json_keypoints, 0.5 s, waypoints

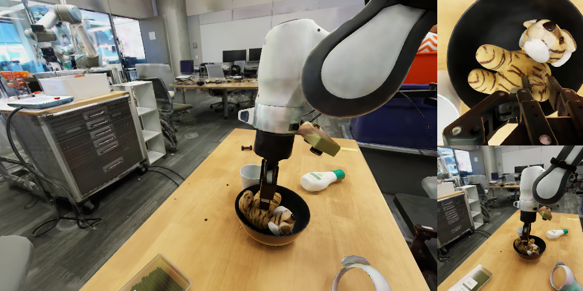R 543 10 91, 4 13 -99, -18 98 13, 20. Camera 482 349 394, 40 -81 -43, -90 -42 -5
{"arm": {"points": [538.1, -6.3, 209.8, 546.4, -9.8, 88.4, 539.1, 29.6, 93.5]}}

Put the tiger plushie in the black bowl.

{"arm": {"points": [538.4, -6.4, 207.8, 550.2, -29.3, 83.9, 535.3, 49.1, 94.1]}}
